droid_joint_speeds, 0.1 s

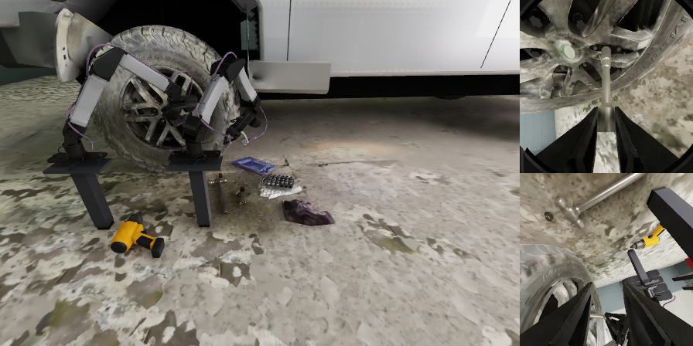R joints -35 136 82 -70 -27 56, 269 -329 298, -14 66 -74, -96 8 26, 39. L joints -60 127 89 -53 -52 -25, 315 -54 393, 68 41 -61, -28 -62 -73, 22. Camera -878 -454 789, 86 -4 -51, -4 -100 0

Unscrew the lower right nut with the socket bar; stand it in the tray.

[0.00, 0.00, 0.00, 0.00, 0.00, 0.00, 0.55, -0.01, 0.00, 0.02, -0.03, -0.02, -0.01, 1.00]
